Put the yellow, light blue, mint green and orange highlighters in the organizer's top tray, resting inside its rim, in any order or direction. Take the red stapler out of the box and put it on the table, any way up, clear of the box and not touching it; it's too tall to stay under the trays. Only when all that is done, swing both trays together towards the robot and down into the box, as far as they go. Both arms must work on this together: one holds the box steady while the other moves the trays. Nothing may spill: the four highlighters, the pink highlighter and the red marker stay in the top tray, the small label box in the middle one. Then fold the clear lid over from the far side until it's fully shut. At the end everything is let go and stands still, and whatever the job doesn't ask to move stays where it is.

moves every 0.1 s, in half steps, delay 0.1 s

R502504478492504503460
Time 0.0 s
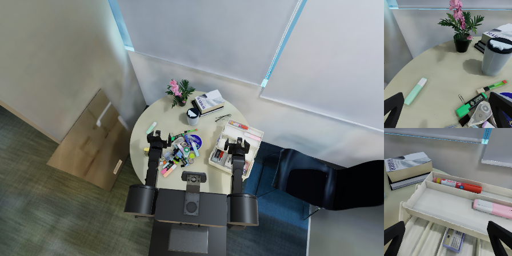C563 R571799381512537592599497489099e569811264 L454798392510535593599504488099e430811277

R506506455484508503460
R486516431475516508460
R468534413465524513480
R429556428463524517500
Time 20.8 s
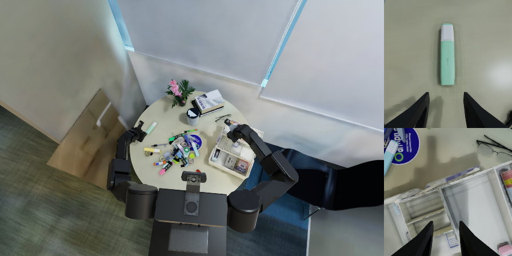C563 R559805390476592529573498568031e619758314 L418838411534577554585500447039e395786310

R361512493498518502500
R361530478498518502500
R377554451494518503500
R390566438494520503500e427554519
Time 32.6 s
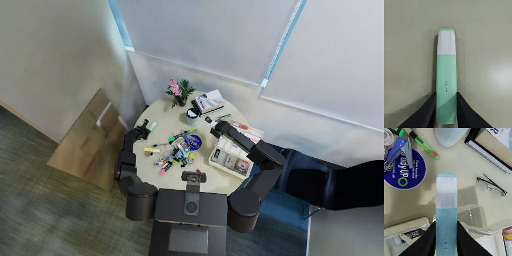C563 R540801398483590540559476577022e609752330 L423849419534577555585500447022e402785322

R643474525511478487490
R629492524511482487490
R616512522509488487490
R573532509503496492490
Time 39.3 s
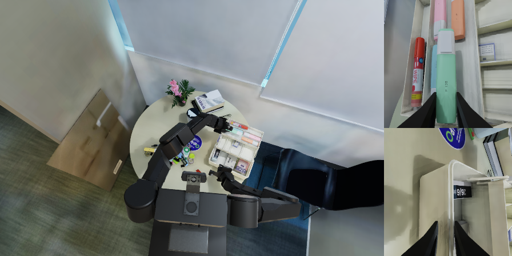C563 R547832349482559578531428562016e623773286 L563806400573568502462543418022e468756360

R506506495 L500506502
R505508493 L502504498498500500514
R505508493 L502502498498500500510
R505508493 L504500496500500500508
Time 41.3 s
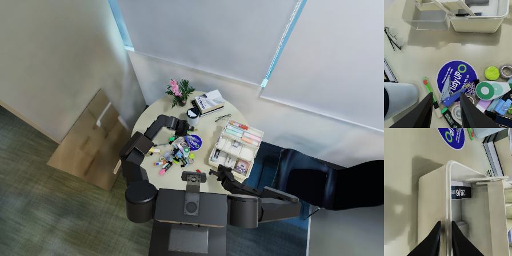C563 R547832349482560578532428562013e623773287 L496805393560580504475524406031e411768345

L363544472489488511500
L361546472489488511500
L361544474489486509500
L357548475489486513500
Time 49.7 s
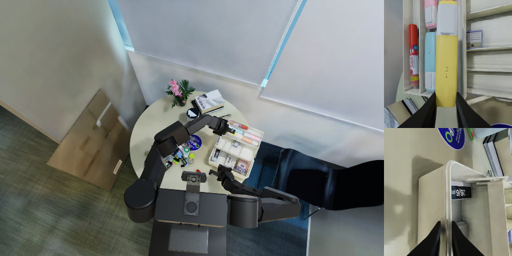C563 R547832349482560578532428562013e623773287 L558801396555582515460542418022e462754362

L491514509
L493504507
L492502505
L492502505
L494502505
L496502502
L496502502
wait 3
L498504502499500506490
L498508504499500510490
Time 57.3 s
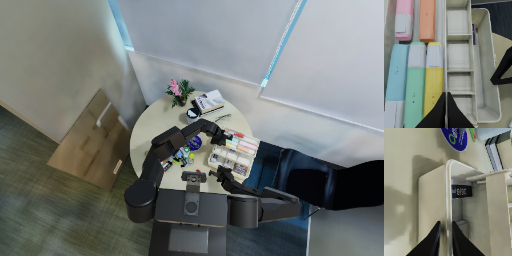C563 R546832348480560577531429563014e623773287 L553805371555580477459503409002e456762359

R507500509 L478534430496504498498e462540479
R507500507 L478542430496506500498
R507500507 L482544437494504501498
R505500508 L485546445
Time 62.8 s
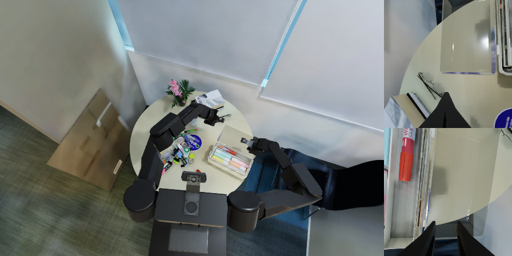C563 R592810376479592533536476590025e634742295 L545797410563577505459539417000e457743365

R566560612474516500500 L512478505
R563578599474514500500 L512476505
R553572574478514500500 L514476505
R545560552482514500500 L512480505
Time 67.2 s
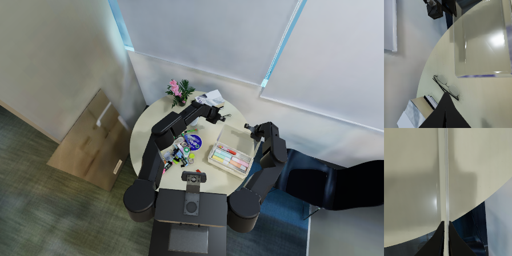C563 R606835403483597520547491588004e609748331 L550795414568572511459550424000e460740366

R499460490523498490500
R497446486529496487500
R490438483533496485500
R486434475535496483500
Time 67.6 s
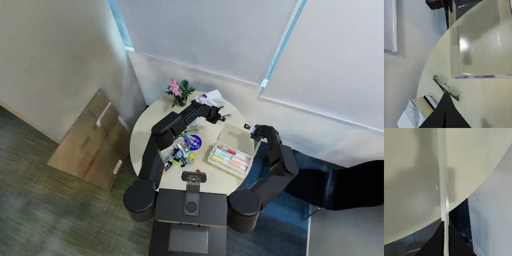C563 R606827403492593537547471584004e620750318 L550795414568572511459550424000e460740366

R483432469536494481500
R477434464536494481500
R472438458534494481500
R470442453534494481500e528502427
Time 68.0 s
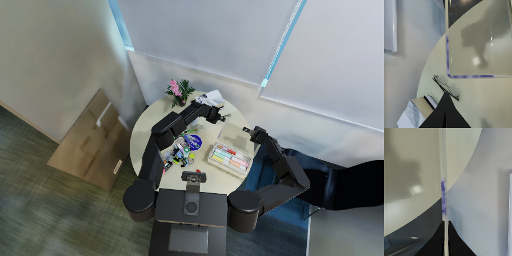C563 R605814399504580560541444571004e629750302 L550795414568572511459550424000e460740366

R467448449534494481500e522504432
R465454445536494481500
R463458441536494479500
R460466437536496479500
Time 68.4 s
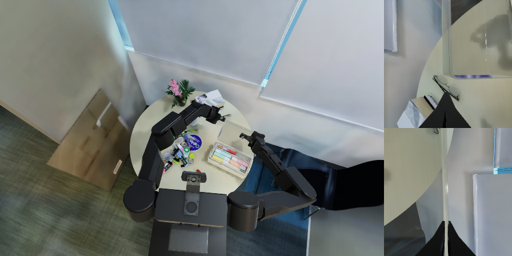C563 R601803392515557580530420552003e633751291 L550795414568572511459550424000e460740366

R460472435536496479500
R460478435536494481500
R460482433536494481500
R462490435534496481500 L510504497
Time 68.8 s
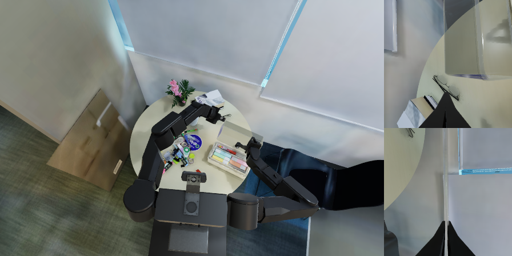C563 R595795381522527594514404524002e634753283 L550795414568572511459551424000e460740366

R464496439530498481505 L520506494e522490500
R473504448527500484500 L539512486498500502500e542492496
R474508454527500488500 L556518477494500505500
R479510464523500488500 L561506464492500503500
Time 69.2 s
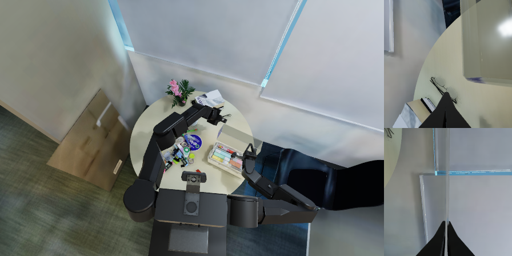C563 R589792370523499597500400499002e632759278 L553798413567573511458549424000e463740365

R481512470519500490500 L550502455488500503500
R486512473515500491500 L526494451484500499500
R486514475513500491500 L508492453482500500500
R490512479506502495518e490522483 L499492446482504498500
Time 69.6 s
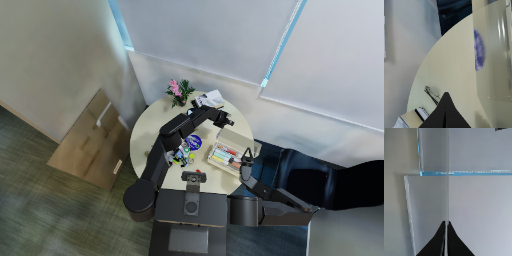C563 R586793363522483596492402484002e630764276 L561797406564577506456543421000e470740364

R492512481498500500518e496510482 L486498451482504498500
R490504473490500505532 L476498458480502498500
R481496470487500507522 L474500456478500500500
R478492462485500509532 L478502452474502498500
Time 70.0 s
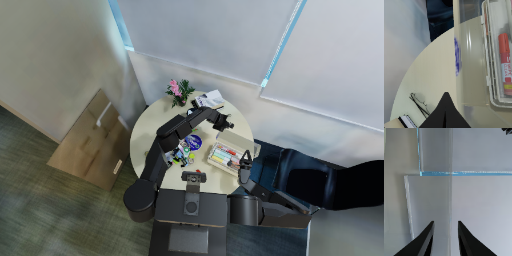C563 R584794360522484596493401485033e629766274 L558796397562578496454532417000e465744364

R482494457483498508521 L477502448472504499500
R482500455479498510531 L476502452470502501500
R482500455477498510522 L476502452468500501500
R482506459477498510522 L474506456468498501500
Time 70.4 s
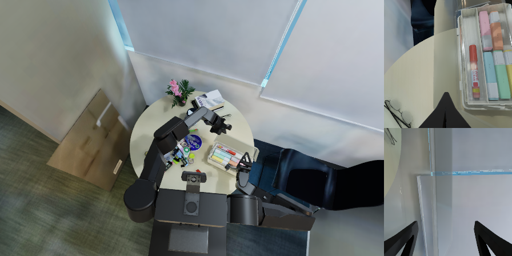C563 R580793353523497597500400497073e631763272 L554795387561577479452515413000e461748363

R484512461477498510511 L472512458470500499500e474512498
R487524467477500510506 L472518460482500498500e462516497
R489530471477500510500 L469524465496500500500
R494534474477500508500 L476514456498502496500
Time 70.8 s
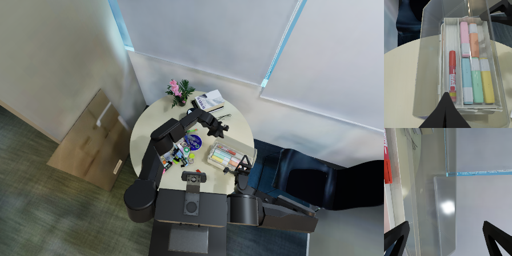C563 R577796348522514597509401512089e632761271 L549796380561573469453501412000e456751363

R494532476479498508500 L482514451496504496500
R494530478482498506500 L486508457496504496500
R496530478484500503500 L487508463
R496534478482500506500 L487510467
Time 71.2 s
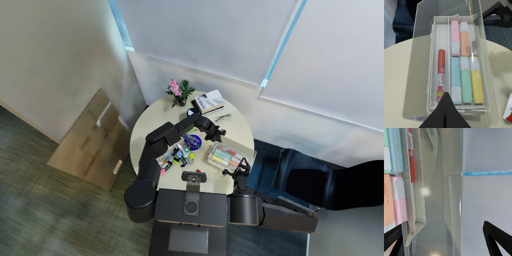C563 R575802345521526594515404523089e632761270 L546798374562572468453501412000e449756361

R494532478483498508500 L487512469
R492526475486498505500 L490510473
R491520473488500503500 L488510475
R487506469486500503500 L485514471
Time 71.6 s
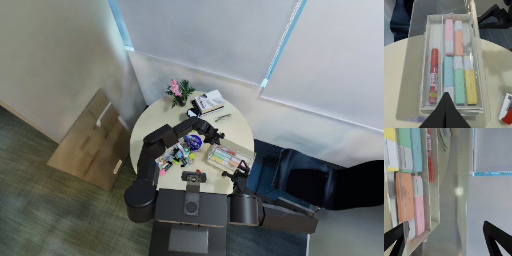C563 R574807342519535592519407532089e632761270 L544800370562572468453501412000e446759360

R485492465485500507500 L485520469
R480472460485498509500 L480534462
R482460457484498505500 L480542456
R482458459486498505500 L478548458
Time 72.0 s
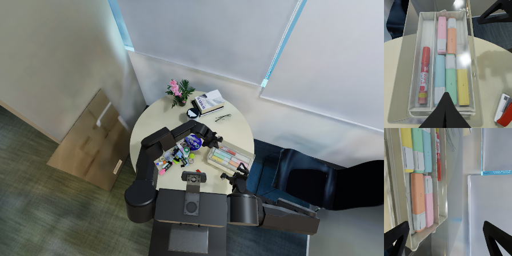C563 R571805336518544588523411540089e633760269 L541804365562571467453501412000e442763358

R481460464488498505500e509480487 L483546465
R492478475492498503500e507486485 L486508483498500498540
R499488488 L485474493498500498540
R508498495 L475448508498500498539
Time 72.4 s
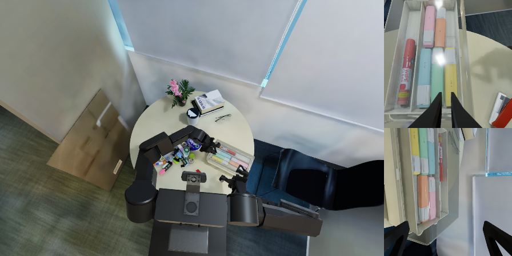C563 R568799331515550585526415545089e634757268 L539809360562571467452500412020e439768355

R508500495 L465434517502500498519
R508500495 L466436527506500499507
R506502495 L476448520
R504502496 L489472507
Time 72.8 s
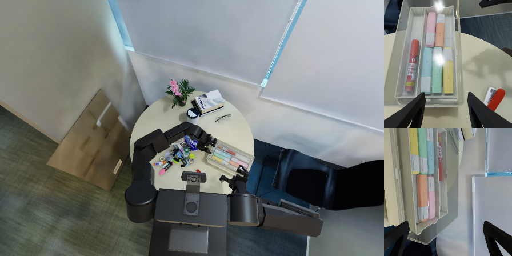C563 R568799331516550585526415545089e634757268 L533800363562571466453499412049e434763356

L496486500
L496490500
L496490500
L496490500
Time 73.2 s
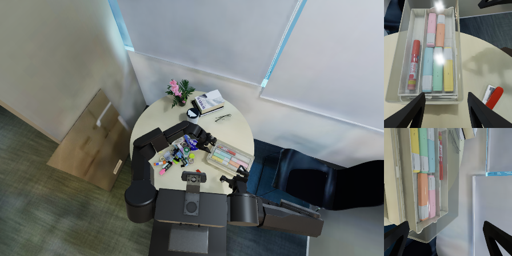C563 R568799331516550585526415545089e634756267 L532799363562571466452500412049e433762357

L496490502
L498492504
L500494502
hold
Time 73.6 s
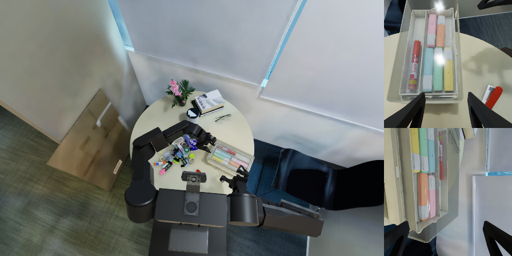C563 R568799331516550585526415545089e634756267 L532798363562571466452500412049e432761357

hold
hold
hold
hold
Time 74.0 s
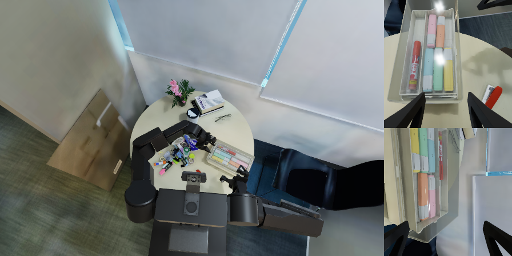C563 R568799331516550585526415546089e634756267 L532798363562571466452500412049e432761357

hold
hold
hold
hold
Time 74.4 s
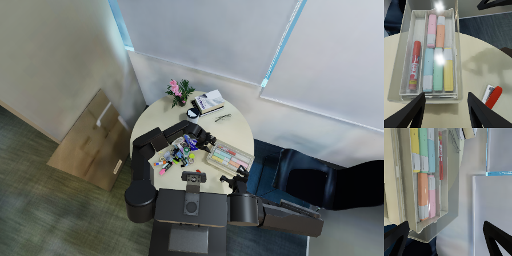C563 R568799331516550585526415546089e634756267 L532798363562571466452500412049e432761357

hold
hold
hold
hold
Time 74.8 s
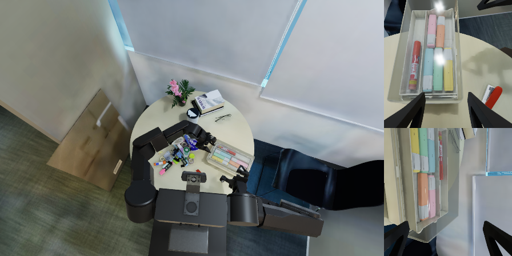C563 R568799331516550585526415546089e634756267 L532798363562571466452500412049e432761357

done
